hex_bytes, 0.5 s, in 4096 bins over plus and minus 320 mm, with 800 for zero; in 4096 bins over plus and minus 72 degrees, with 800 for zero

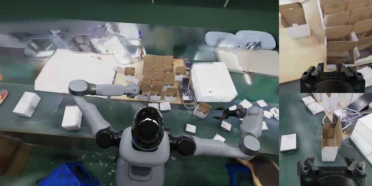R 667 1212 485, -56 77 31, 47 0 88, 82. L 6 1163 671, 15 87 47, 95 0 -30, 33. Camera 1355, 1 87 49, 100 -1 0

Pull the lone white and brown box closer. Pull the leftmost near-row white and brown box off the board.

7F58048DA7FD7FF7FD3217E97D68E3802800801B04
